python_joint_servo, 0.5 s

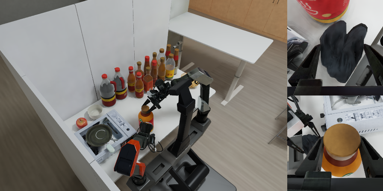R joints 59 100 -71 0 16 -9, 202 78 204, 19 86 -47, 97 -22 -2, 52. L joints -63 66 -23 9 5 -3, 109 152 60, 33 -53 -79, -85 -53 0, 71. Camera -372 650 1154, 50 -49 -71, -70 -72 0
right.servo_j([1.025, 1.738, -1.243, 0.000, 0.280, -0.158])
right.gripper.move(0.052)
left.servo_j([-1.099, 1.144, -0.400, 0.149, 0.081, -0.049])
left.gripper.move(0.071)

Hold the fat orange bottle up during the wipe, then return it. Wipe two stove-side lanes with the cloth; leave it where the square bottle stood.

right.servo_j([0.860, 1.404, -1.013, -0.026, 0.277, -0.152])
right.gripper.move(0.011)
left.servo_j([-1.315, 1.488, -0.588, 0.143, 0.484, -0.634])
left.gripper.move(0.029)
